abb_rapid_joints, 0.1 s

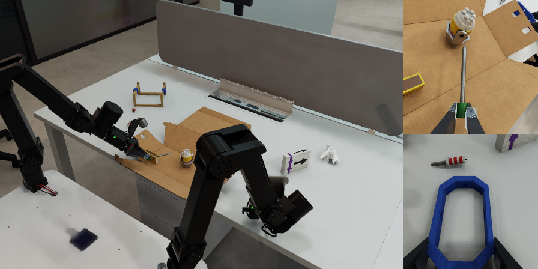R joints -33 105 36 15 -50 -47, 354 -368 15, 72 45 -53, 53 -85 0, 60. L joints -37 83 29 16 16 -22, 261 47 75, 43 -68 -59, -50 -73 47, 11. Camera -411 -663 833, 67 48 -57, 58 -81 0
T_ROB_R: MoveAbsJ [-32.7,104.5,35.9,14.7,-50.2,-47.0], vmax, fine, tool0;
T_ROB_R: g_MoveTo 59.9;
T_ROB_L: MoveAbsJ [-36.9,82.9,28.5,16.0,16.2,-22.3], vmax, fine, tool0;
T_ROB_L: g_MoveTo 11.0;

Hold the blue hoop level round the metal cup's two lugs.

T_ROB_R: MoveAbsJ [-32.7,104.8,36.0,14.8,-50.2,-47.0], vmax, fine, tool0;
T_ROB_R: g_MoveTo 49.7;
T_ROB_L: g_MoveTo 0.0;
